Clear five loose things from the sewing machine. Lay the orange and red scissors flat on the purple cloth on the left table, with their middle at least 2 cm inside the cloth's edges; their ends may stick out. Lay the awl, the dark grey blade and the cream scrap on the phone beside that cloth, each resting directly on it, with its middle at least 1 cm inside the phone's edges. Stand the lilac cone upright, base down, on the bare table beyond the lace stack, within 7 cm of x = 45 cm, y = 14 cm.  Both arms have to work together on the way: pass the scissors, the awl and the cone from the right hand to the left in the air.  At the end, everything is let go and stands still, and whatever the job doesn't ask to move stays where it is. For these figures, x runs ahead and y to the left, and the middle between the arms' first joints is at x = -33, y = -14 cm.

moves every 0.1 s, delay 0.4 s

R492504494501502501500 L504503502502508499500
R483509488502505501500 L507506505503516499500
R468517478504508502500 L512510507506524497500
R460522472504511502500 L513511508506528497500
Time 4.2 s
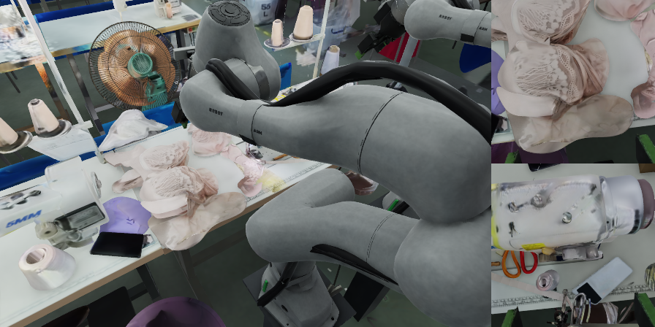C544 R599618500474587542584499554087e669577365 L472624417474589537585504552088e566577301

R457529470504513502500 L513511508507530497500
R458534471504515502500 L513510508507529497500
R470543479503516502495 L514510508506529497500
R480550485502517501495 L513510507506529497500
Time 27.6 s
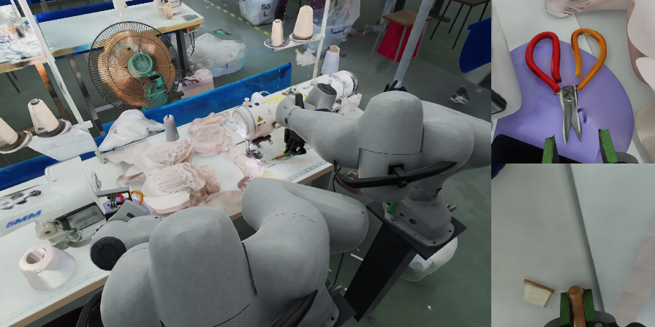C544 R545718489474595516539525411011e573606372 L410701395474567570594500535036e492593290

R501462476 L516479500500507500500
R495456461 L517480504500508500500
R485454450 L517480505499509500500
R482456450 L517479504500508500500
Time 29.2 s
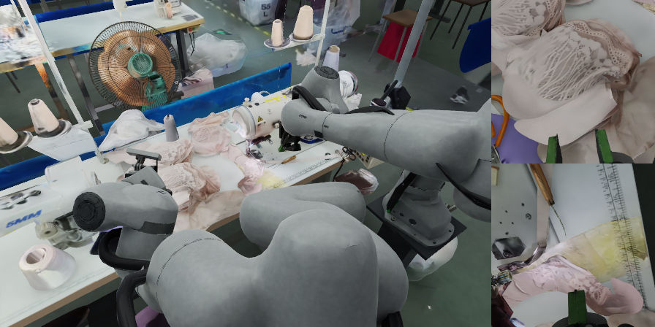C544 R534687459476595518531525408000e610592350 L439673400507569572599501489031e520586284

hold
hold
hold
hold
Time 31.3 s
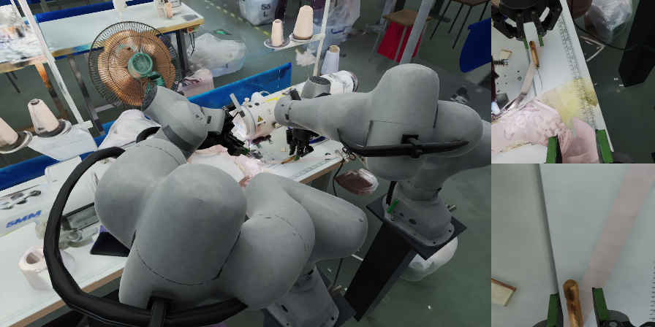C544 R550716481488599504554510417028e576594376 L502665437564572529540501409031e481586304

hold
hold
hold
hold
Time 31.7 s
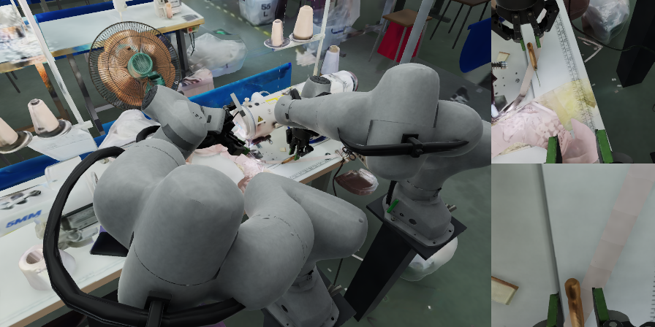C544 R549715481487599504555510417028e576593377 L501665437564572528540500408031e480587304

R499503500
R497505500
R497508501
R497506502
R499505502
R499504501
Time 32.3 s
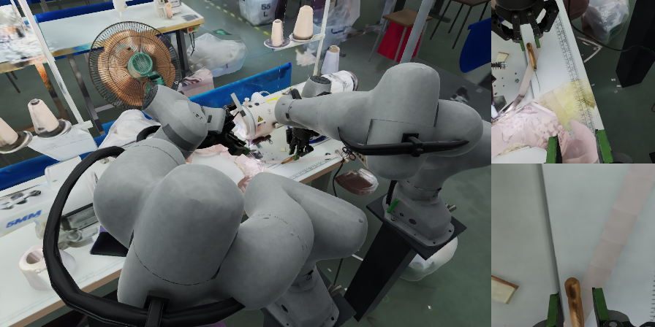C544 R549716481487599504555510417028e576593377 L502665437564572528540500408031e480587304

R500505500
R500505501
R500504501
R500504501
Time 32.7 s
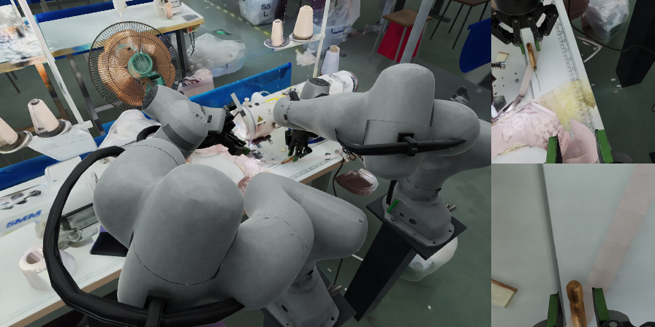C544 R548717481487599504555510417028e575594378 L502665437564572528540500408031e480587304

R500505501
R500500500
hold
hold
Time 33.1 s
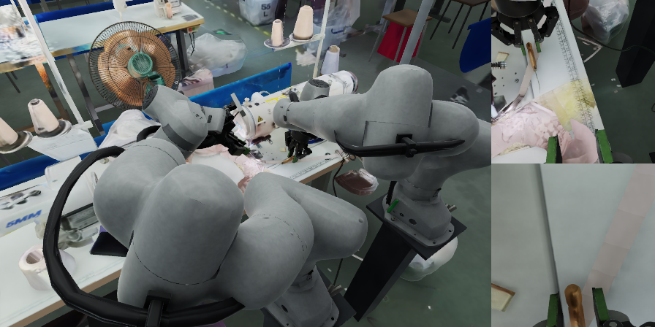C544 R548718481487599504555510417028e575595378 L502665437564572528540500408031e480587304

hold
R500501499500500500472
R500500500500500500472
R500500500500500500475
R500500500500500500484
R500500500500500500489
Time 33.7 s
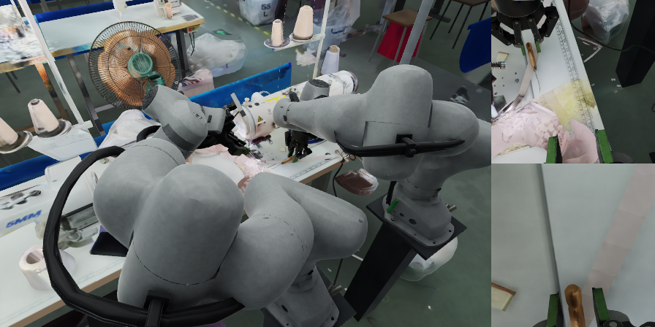C544 R548718481487599504555511417026e575595378 L502665437564572528540500408031e480587304

R500500500500500500489
R500500500500500500489
hold
hold
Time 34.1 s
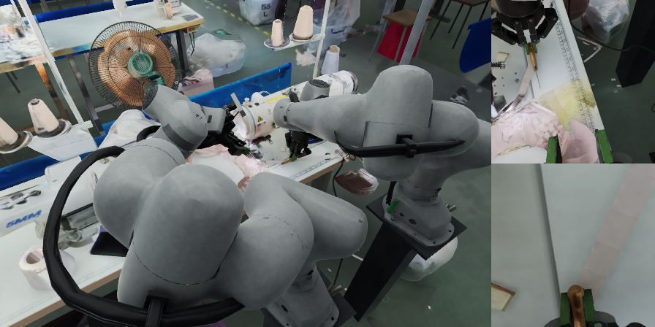C544 R548718481487599504555511417011e575595378 L502665437564572528540500408031e480587304

R501490498
R503480495
R501469486
R499465479
R492458470
R488454463500501500490
R477455459499503500490
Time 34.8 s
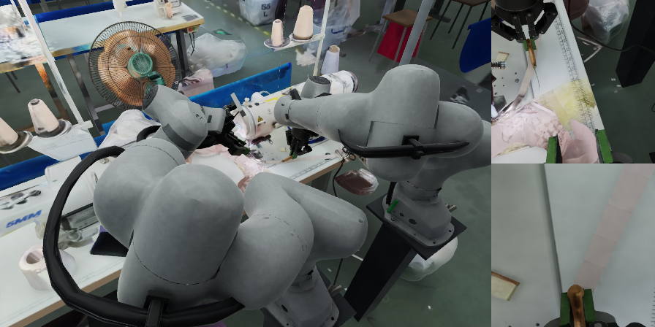C544 R549715481487599504555511417011e576594376 L502665437564572528540500408031e480587304

R471461461500505499490
R464466468500506498490
R460469469500507499490
R460471469499507499490
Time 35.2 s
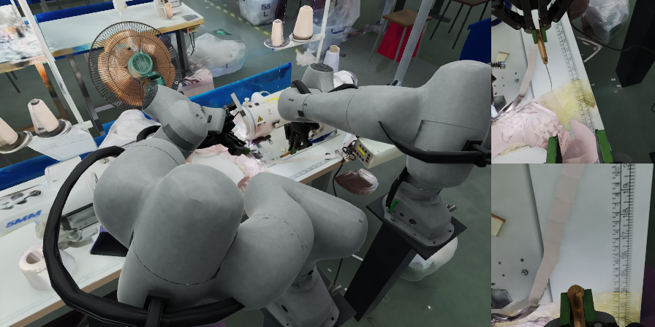C544 R543696468486599504554511416011e593586364 L502665437564572528540500408031e480587304

R461472470500507499490
R470478478500505499490
R478484485500504499490e500499501
R492493495
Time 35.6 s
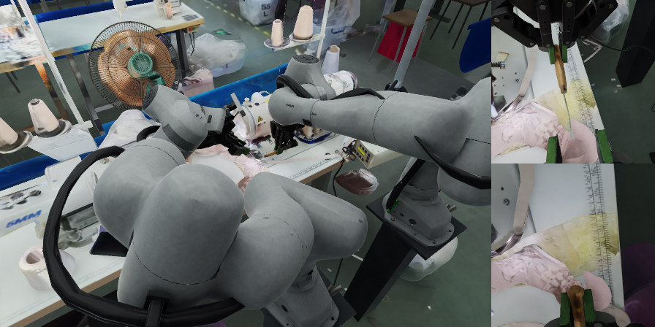C544 R527682452487599505546511412011e604588356 L502665437564572528540500408031e480587304

R497497500
R502501503
R501501503
hold
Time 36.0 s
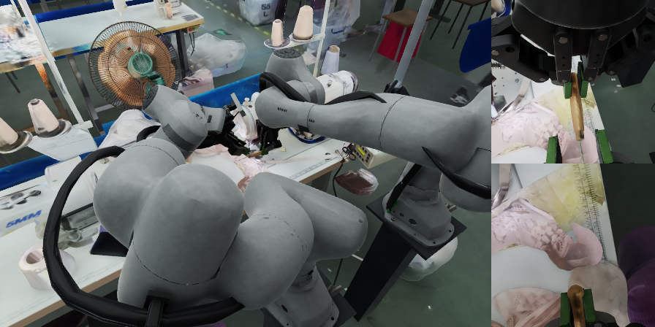C544 R515674443488599506540510409011e605590354 L502665437564572528540500408031e480587304

hold
L507509502500502500500
L514519504500504500500
L518523508501503500500
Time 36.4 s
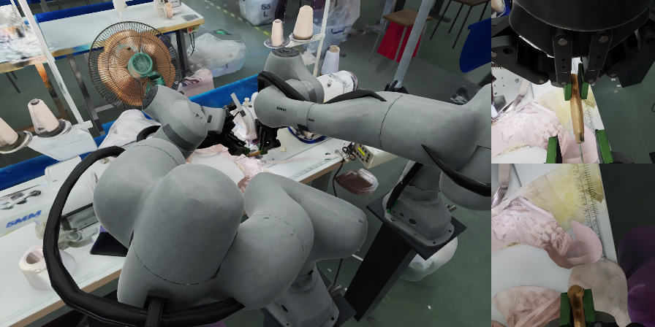C544 R515674443488599506539510409011e605589354 L502665437564572528540500408031e480587304

L516520509
L508511503
L502504500
L498499500500500500468
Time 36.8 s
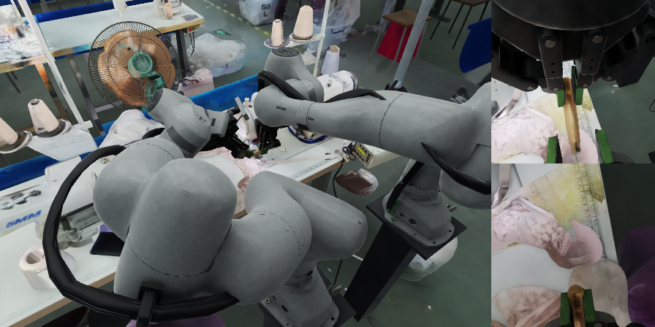C544 R515674444488599506540510409011e605589355 L505669438565572526537500407031e478587307

L500500499500500500468
L501500499500500500472
L501500500500500500482
R500499500501500500521 L501500499500500500490
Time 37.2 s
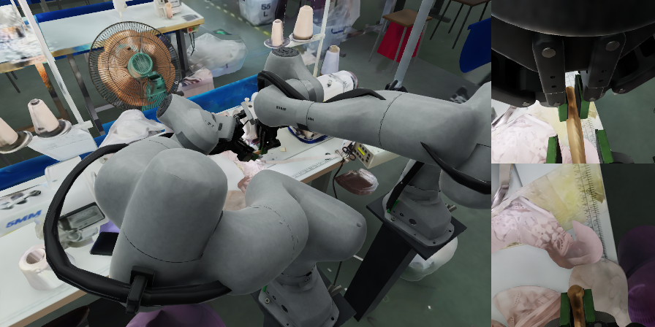C544 R515674444488599506540510409011e605589355 L508673440565572526537500407030e476586310

R500499500501500500521 L501500499500500500490
R500499500500500500520 L501500499500500500490
R501500499500500500512
R508490502
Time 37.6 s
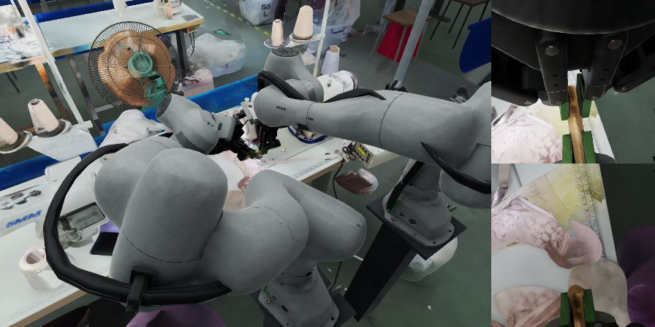C544 R515674444488599505540510409011e605589355 L508673440565572526537500407010e476586310

R516479506
R529463515500493498500 L487497495500497500490
R537456524500486496500 L475495489500493500490
R538456534499479492500 L455490477500488500490
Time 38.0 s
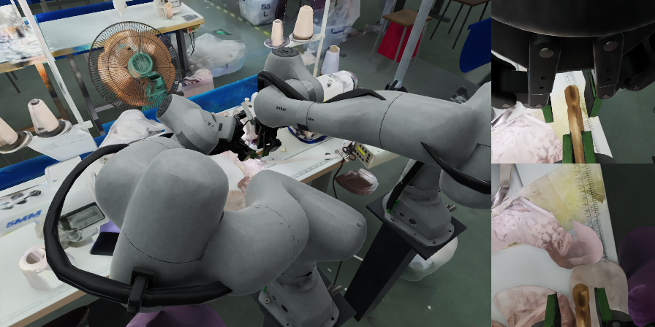C544 R515673444488599506540510409032e606588355 L508674439565572526537500407010e476586309

R535461539499474490500 L446487471500485500490
R525467549501472490500 L440486468501484500490
R519471555502472492500 L441487469500484499490
R507483562503474493496 L441491471500483499490
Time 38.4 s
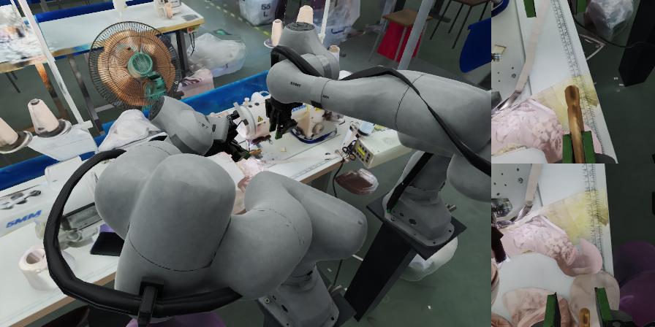C544 R527659452491599506553510416032e609584356 L501672437562572531544500410010e480586305

R497490567503477495500 L440494471500483500490
R485500568503480497494 L441500469500482500490
R481504568504483498500 L441504467500481500490
R478506567504483498494 L440510467500480500490e511507490
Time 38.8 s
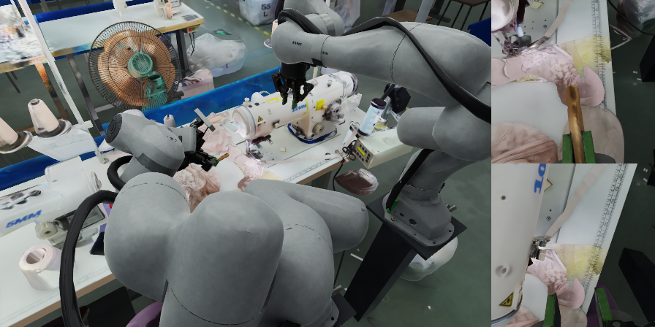C544 R538646473502600507583503444031e605573370 L475667424553572545565500424010e494588292

R478507567504483498500e484492563 L441514467500479500490e507507493
R478509567502484499495e482498564 L443520468500481499491
R479512567501484500500 L444523468500482500491
R482534551492487500500 L447531468499485500491
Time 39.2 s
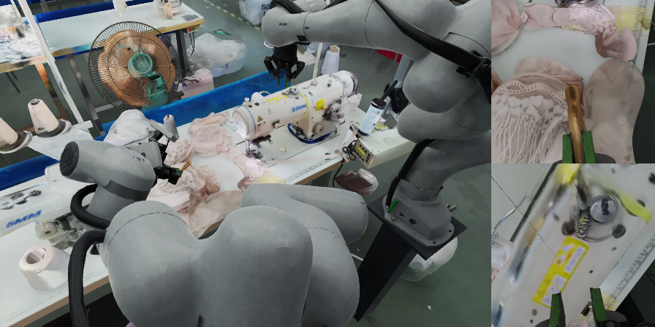C544 R534645498503599513594502467025e597565389 L452666413540571557581500442010e502588287

R483554534485491500500 L449536470499487500491
R488568515478495500500 L453544472500490499491
R491569504476498500500 L454548473500491500491
R489564487474499500500 L465556483500494500491
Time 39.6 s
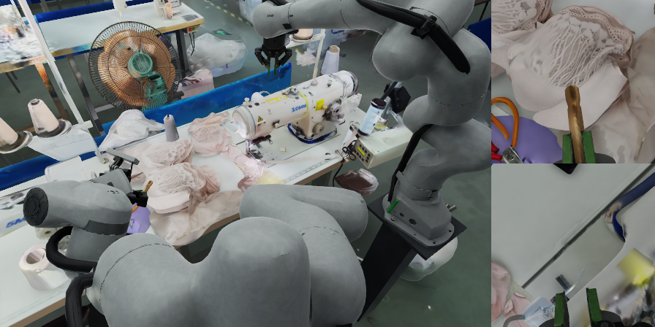C544 R526648526501598517600501491018e590564414 L428673398522571567595500468010e504591285

R486561481473499501500e481552547 L473561492500496500491
R480556468473500501500e485553541 L485552503e474535501
R476551460474500500500 L491541506e481530501
R476540456477499500500 L498526504
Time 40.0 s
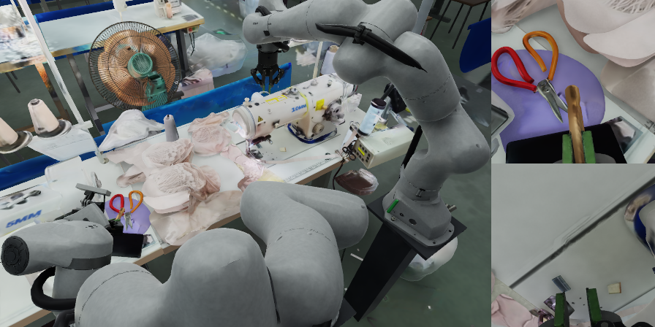C544 R523678532501599484600499499018e576582439 L406692384510572569599500486009e495598285

R480535460479500500500 L500520501
R489529466484501500500 L500511502
R492524467489500501500 L500506502
R494516469493500501500 L500503501
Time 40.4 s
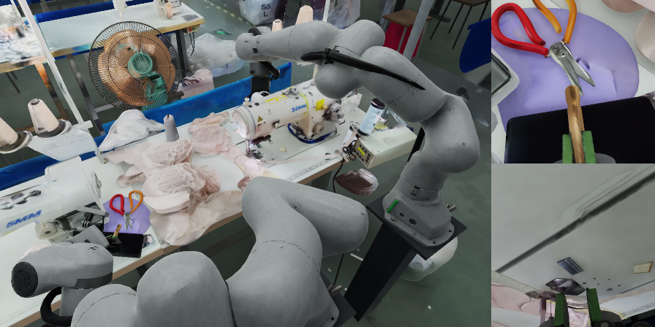C544 R515701517500585448600499499018e571601455 L400711384508571570599500488009e486610286

R496514471493500500500e492508491 L501503501
R499509486496500500500e495508495 L501503501
R500503497 L501502501
R500497502
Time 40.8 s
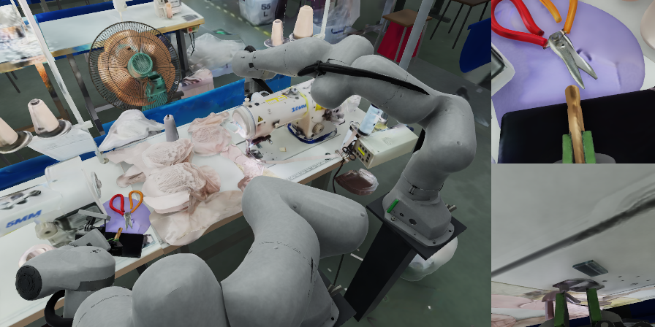C544 R511713503500572431600500499018e570612460 L400714385508571569599500489009e485612286

R500497500
hold
hold
hold
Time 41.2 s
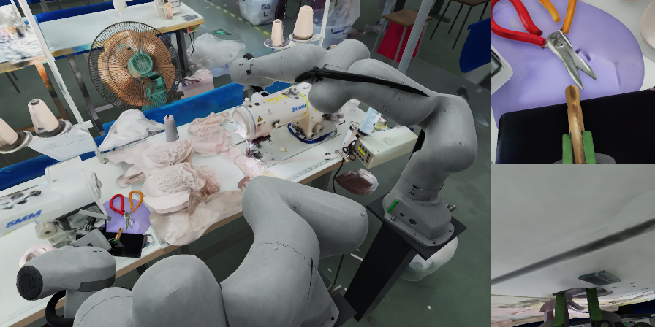C544 R510716497500569428600499499018e568614458 L400715385508571570599500488009e484612286

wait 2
R499502498
R498504496
R498505495
R499505498
R499503500
R499503501
R499504501
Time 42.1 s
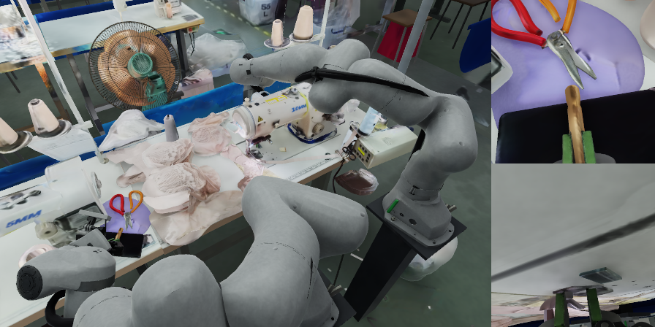C544 R510717496500569428600499500018e568614458 L400715385508572569599500488009e484612286

R499504501
R499504501
R500500500
hold
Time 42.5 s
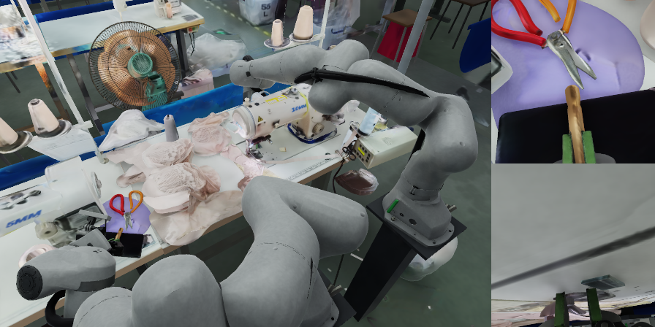C544 R510718496500569428600499500018e568614458 L400715385508572569599500488009e484612286

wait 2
R505501502
R510502505
R514502507
R515502508
R514502508
R500500500
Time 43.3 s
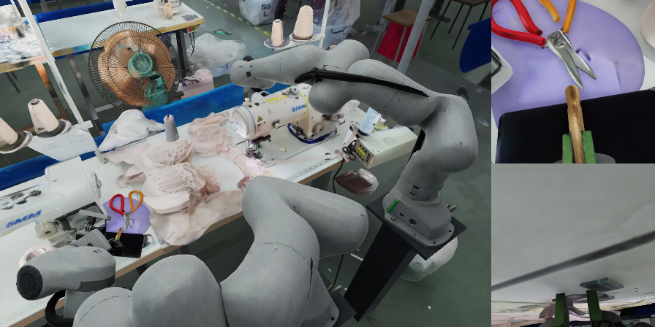C544 R511718496500569428600500499018e568614458 L400715385508572569599500488009e484612286

R500500500
R490500492
R496500497
hold
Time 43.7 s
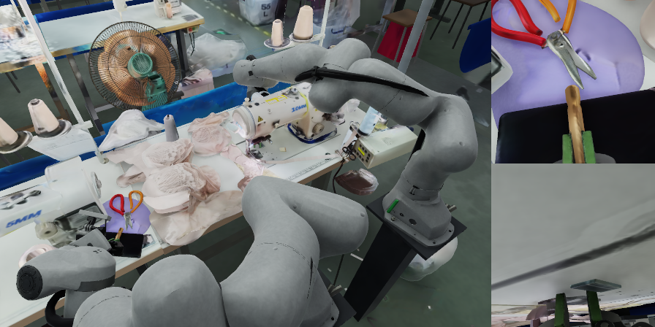C544 R515718498500569428600500499018e568614458 L400715385508572569599500488009e484612286

hold
hold
hold
hold
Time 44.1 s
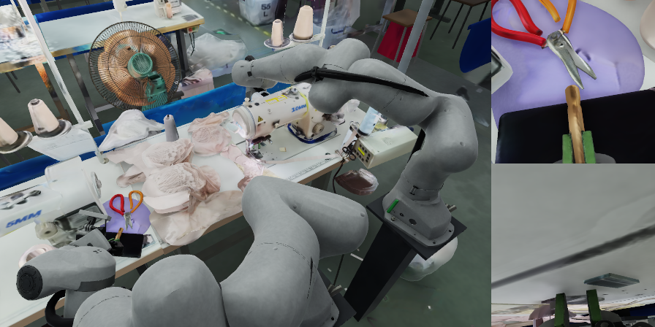C544 R513718497500569428600500500018e568613457 L400715385508572569599500488009e484612286

hold
R501500502
R503502504
R506504506
R507505507
R509507508
R510506509502500500500
R512505510503499500500
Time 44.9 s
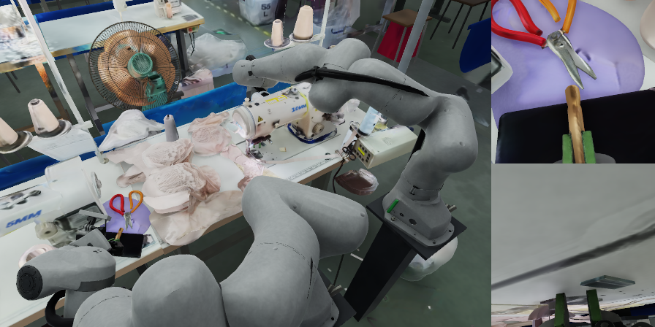C544 R514718498499569428600500499018e568614458 L400715385508572569599500488009e484612286

R512507510504499500500
R511507508503499499500
R511507509503499499500
R512507510503499499500
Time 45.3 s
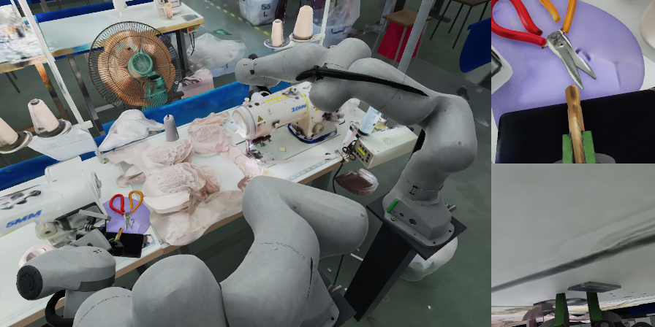C544 R516718500499569427600500498018e569614459 L400715385508572569599500488009e484612286

R512504512503499500500e498502497
R512506515504499500500
R508507511503500500500
R505508509
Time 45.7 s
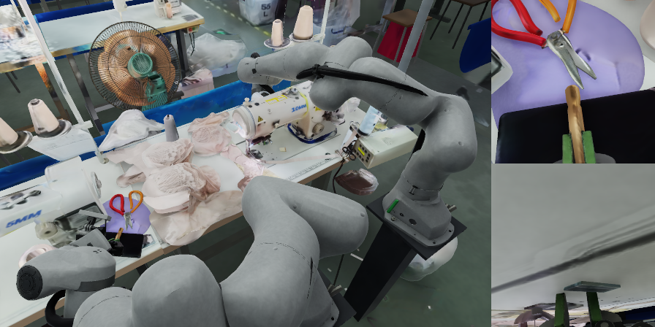C544 R519718503499570429600500499018e569613459 L400715385508572569599500488009e484612286

R506507513504499499500
R505504514504499499500
R504505513503499500500
R503502509
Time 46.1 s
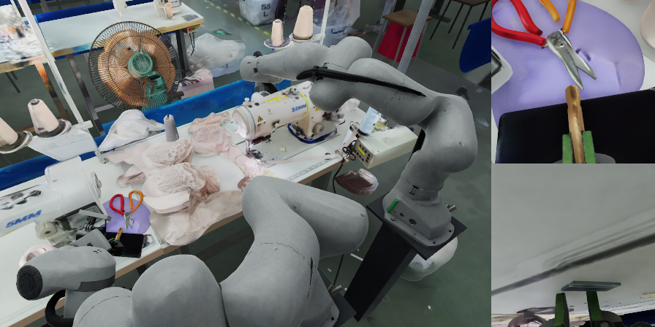C544 R522718507499572431600500499018e569613460 L400715385508572569599500488009e484612286

R503502509502500500500
R502502508
R501502506
R502503506502499499500
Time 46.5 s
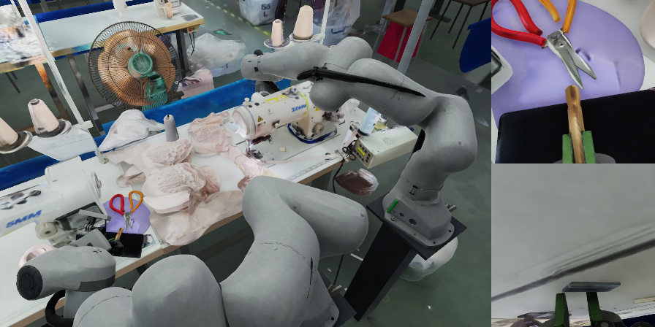C544 R523718511499574433600500499018e570614461 L400715385508572569599500488009e484612286

R502504506e497506497
R502504504e496505496
R501505501
R501505501
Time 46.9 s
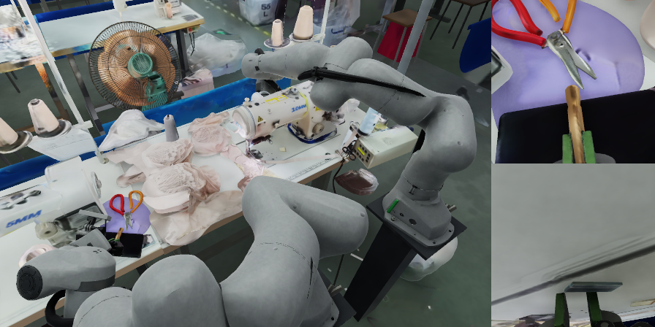C544 R523718513499575434600500499018e570615462 L400715385508572569599500488009e484612286

R501505501
R500500500
hold
hold
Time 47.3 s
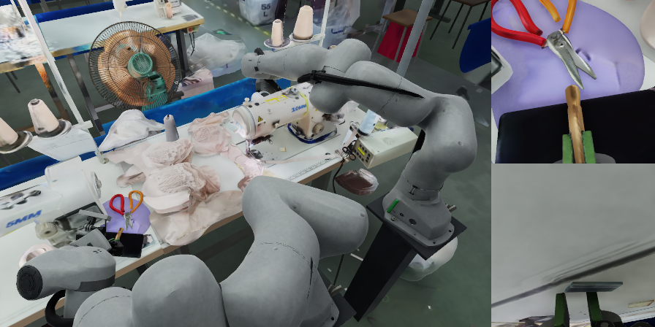C544 R523718514500576435600499499018e570616462 L400715385508572569599500488009e484612286

hold
hold
hold
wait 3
R498492502505500500500 L500500500500500500516
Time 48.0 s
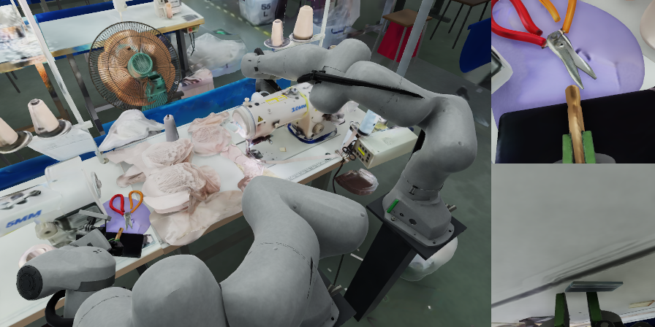C544 R523718514500576435600499499018e570616461 L400715385508572569599500488009e484612286

R496483503512500500500 L500500500500500500516
R493465517520500500500 L500500500500500500515
R492455531524500500500 L500500500500500500506
R496447537523500500500 L502487499
R501444530519500499500 L504475498
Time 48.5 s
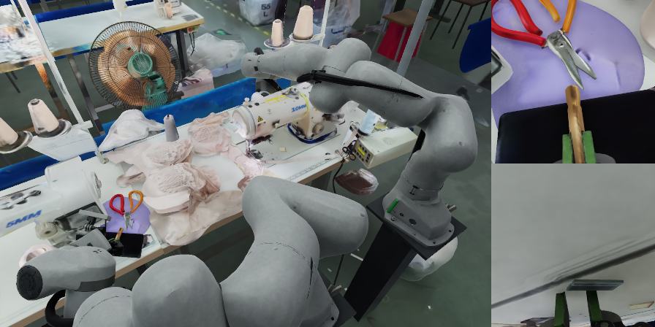C544 R523717516500579439600500499018e569614459 L400715385508572569599500488014e484612286

R502439520519500499500 L517456502496500500506
R501436514519499500500 L528447508492500500506
R504436508519498500500e504474454 L540445518488501501514
R505436504519497500500e505478453 L543449520486501501509
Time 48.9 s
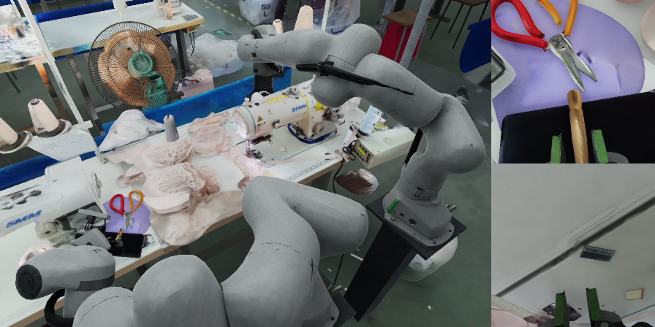C544 R520697528500595467600500499018e567599445 L400712385508571570599500489025e486610286

R509436500519495500500 L544453523486501501515
R513437497518494501500 L544453524486501502508e536451525
R532447489514490502509 L543458530485501502510
R545458481511485503509 L543463535484501502500
